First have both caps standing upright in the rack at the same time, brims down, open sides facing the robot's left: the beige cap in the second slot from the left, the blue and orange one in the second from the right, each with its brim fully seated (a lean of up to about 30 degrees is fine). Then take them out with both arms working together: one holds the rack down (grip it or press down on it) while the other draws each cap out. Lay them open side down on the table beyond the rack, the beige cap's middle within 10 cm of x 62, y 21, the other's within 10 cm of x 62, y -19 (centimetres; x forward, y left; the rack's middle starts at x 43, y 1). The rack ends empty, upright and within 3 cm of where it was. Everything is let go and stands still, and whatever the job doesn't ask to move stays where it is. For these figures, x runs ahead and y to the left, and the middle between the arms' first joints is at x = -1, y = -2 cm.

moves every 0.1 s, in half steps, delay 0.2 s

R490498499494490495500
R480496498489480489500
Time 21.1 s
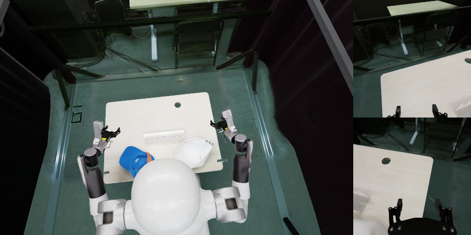C569 R557779357469560574593502538070e578764235 L395773339512557581599502483069e402762215

R470490499484466478500
R460490496478454472500
R460490494479450466500
R461490492479448462500
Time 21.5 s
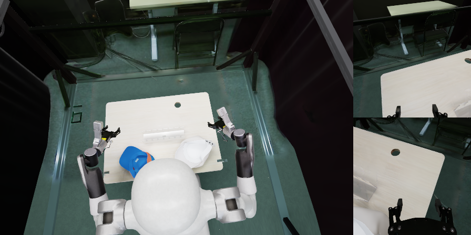C569 R549779355461572557581498559070e589756245 L395773339512557581599502483069e402762215

R459494486484450458500
R461496484488450457500
R458502474492450457500
R462502474496450459500
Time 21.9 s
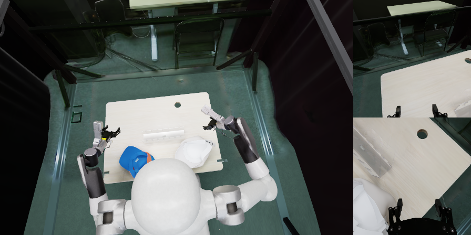C569 R539780350467589530552490585070e601738263 L395773339512557581599502483069e402762215

R465504461499444470500e505434551
R474508451498442476500e511440531
R500512440497442488500
R506512432496440500500
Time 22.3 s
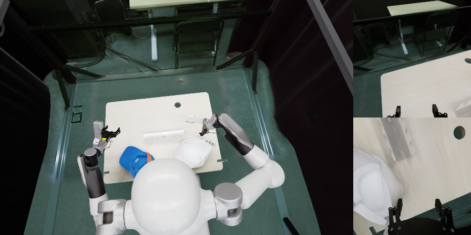C569 R533783341479596517512486598070e603726273 L395773339512557581599502483069e402762215

R527518426493444509496
R533520425491448515500e541452448
R543524426490452517500e537448449
R543526426490452519500
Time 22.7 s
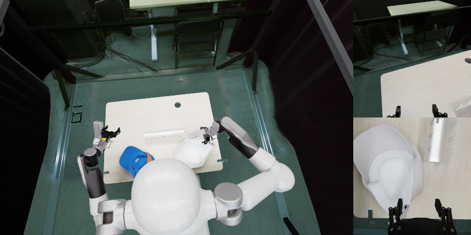C569 R534785326468595502469488594067e609719268 L395773339512557581599502483069e402762215

R536534431490458517500
R528540436491462515500
R512542453493474509500
R501540468496486504500
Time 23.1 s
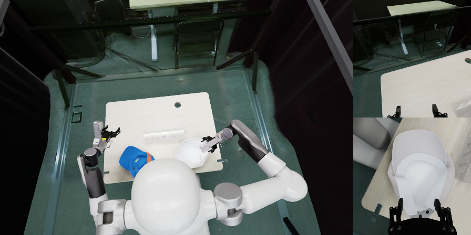C569 R540791312458589484441487580066e613713261 L395773339512557581599502483069e402762215

R495524484498494502500
R499508494
hold
hold
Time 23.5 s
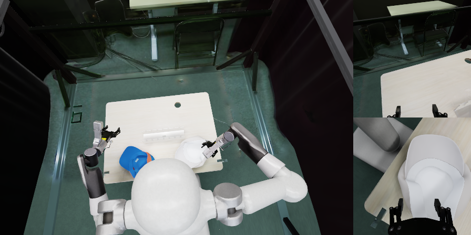C569 R541796308457588480437487577066e613714261 L395773339512557581599502483069e402762215

R496512496
R495524491
R491532487
R491534487
R491530489
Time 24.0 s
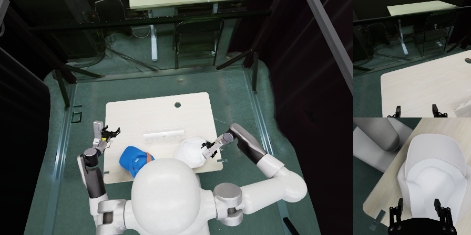C569 R540799307457588480437487576066e613715261 L395773339512557581599502483069e402762215

R493526491
R494514495498500500460
R498506496498500500460
R500502500500500500460
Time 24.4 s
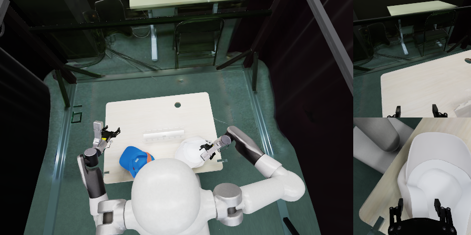C569 R538804306457588479437487576055e612717261 L395773339512557581599502483069e402762215

R500500502500500500460
R500500502500500500463
R498500502500500500464
R498500502500500500464
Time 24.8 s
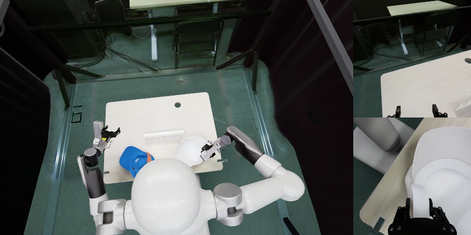C569 R538804305458588479437488576036e612717262 L395773339512557581599502483069e402762215

R498500500
R500500500
R500500502
R498500502
R498500500500502500514
hold
R500500500
R500500498500500500492
R500500498500500500489
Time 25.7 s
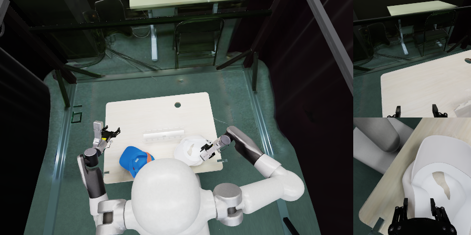C569 R538804306457588479437488577049e612717262 L395773339512557581599502483069e402762215

R500500500500500500492
hold
hold
hold
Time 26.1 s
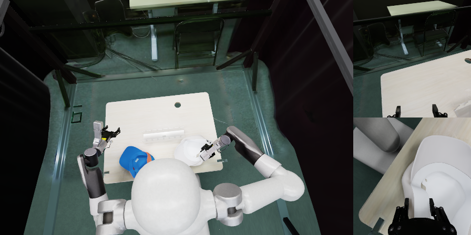C569 R538804306457588479437487577042e612717262 L395773339512557581599502483069e402762215

R502502500500500500506
R502502500
R502502500
R502502500
R505500494505506490500 L518502500499506506500
R507498491510512481500 L538504499501512514500
R516498483511520471500 L566508500502520524494
R518498480511526467500 L589512498501528532494
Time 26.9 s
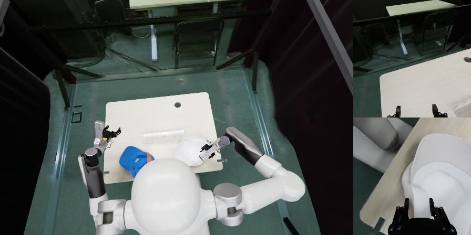C569 R539804305463591485440489579041e613716261 L399773340513557581598507480069e401761215

R520498478511530471500 L602514499501532534492
R520498478508534475500 L604516500501534534495
R522498480504538480500 L606514500503536534493
R522498484503540484500 L604512502505536535495
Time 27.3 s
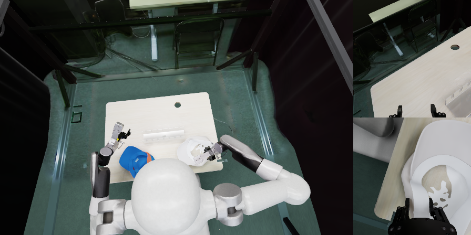C569 R544804302483598498459495591039e614712258 L417776339516560579587529460061e396759215

R521498490501544488500 L604512502507538535493
R519500492501546494500 L604512502507538535495
R514498499500546498500 L602514501507538533493
R514498503500546500500 L602516501507540531495
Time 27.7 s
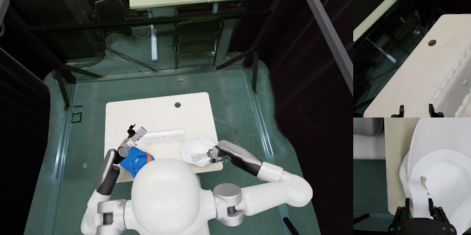C569 R548804300491600503490496599039e615711256 L438779339520561576564551442053e391755222

R505498511502546504500 L601518497509540533493
R501498516503546506500 L599518495511538535495
R494498522505544509500 L599518491511536535493
R492500525505544511500 L600516487511536535495
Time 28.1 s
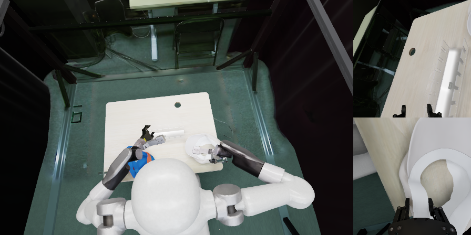C569 R549804301490599507525496597039e616710255 L457783339526562574532566433045e389753235

R483500531505544511500 L598518483513534537493
R477500534507542511500 L596518481515534537495e538502566
R466500539509538513500 L597520475514532539495e546504564
R464500541509536515500 L597520471514530539500
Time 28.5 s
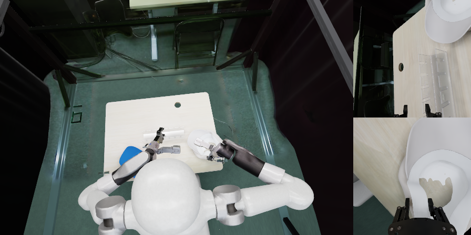C569 R546804307486598514554496584039e615713254 L476787336526563573496577436037e393752249

R464500537509528513500 L595520469516530540500
R471500528507520509500 L591520468518530540500
R480498516504510504519 L591524466516530542500e576506547
R489498507502504502519e499496510 L591524468516528542500e585512536
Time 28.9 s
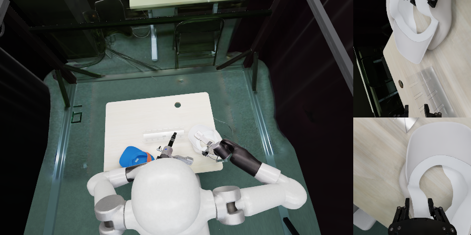C569 R540804314482596523571496571040e614719254 L494792330523562575461577449035e405753261

R498498504500500502514e503484512 L587532470515526536500
R503496506 L580534477515524534500
R503496508 L557532489510516525500
R500496504 L540530500507512515500
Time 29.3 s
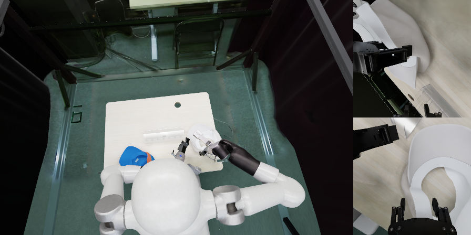C569 R538804314481596523572498570058e613720255 L510798325520559578433567467035e419754268

L518516504503506506500e517510490
L506506499e505510488
hold
hold
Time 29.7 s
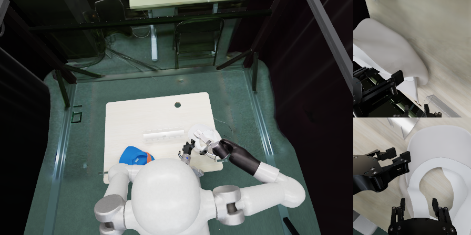C569 R539804314481595523572497570058e613719255 L515801324520558579427563473035e426754268

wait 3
R504476496 L508510505500492500500
R509452493 L515522509498482500500
R515438513504506502500 L519530516496482498500
R513436529504512504500 L520532526498486498500e549518472
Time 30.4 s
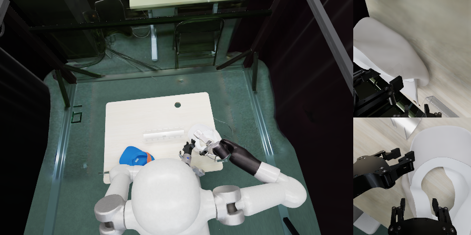C569 R539800313480595522572498570058e614717255 L516804326515558580429563468035e429756267

R508436565505520509500 L511528531498492500500e532516475
R504438591507524515500 L508526525
R500438608510528517500e490520523 L501514516500498500465
R500438612510530517500 L500506504500500500465
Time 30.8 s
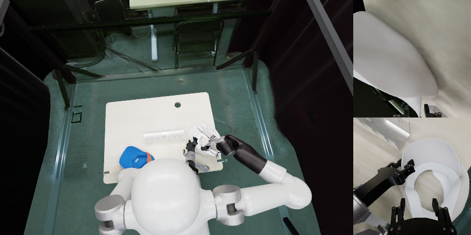C569 R540787323477593527580503560058e614713256 L519809331511559580431563463035e437758264

R496430612511530513500 L502502500500500500478
R498422608513530511500 L500502500500500500495
R494412604515526507500e473516556 L500500500500500500495
R499406602514526503500 L500500500500500500495
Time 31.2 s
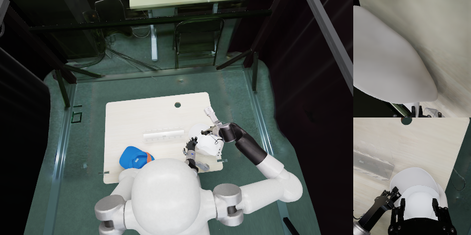C569 R540774344475589538591507542058e611719263 L519810332511559580431563463006e438758263

R499406598512522499500
R499410594510518499500
R500432570506512499500e473472558 Le499506488
R499450552504508500500e484462541 Le499508488
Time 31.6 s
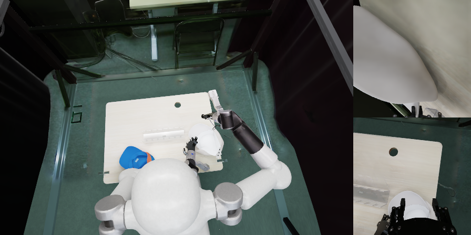C569 R541758363483586548596504526058e605720274 L519809332511559580431563463006e438758263

R503472528
R501488512
hold
hold
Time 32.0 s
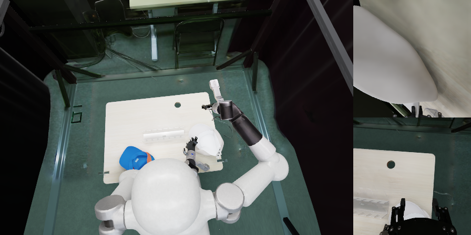C569 R541751369485585550597504523058e602716281 L519810332511559580432563463006e438759262

hold
hold
hold
hold
L498476498500500498495
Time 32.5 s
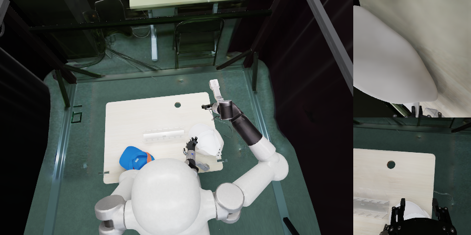C569 R541751369485585550597504523058e602716281 L519810332511559580431563463006e437759262

L496452498498500496495
L490424499498498482495
L482410498499496472495
L467424491496494457495
L457438486493492445495
